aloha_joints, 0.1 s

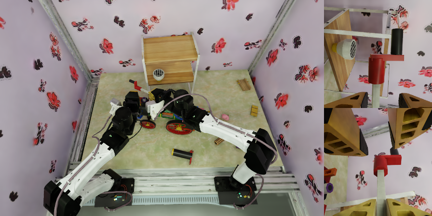R joints 50 94 75 13 -2 -75, 342 102 325, 61 78 -12, 29 -8 95, 7. L joints -36 57 46 7 -25 -95, 333 167 331, 99 -15 -8, 9 4 100, 29. Camera -129 44 961, 53 1 -85, -1 -100 -2
[-0.620, 0.987, 0.800, 0.114, -0.443, -1.657, 0.32, 0.867, 1.643, 1.306, 0.230, -0.039, -1.308, 0.08]

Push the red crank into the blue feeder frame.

[-0.644, 0.954, 0.767, 0.095, -0.484, -1.672, 0.32, 0.867, 1.641, 1.307, 0.219, -0.039, -1.305, 0.00]
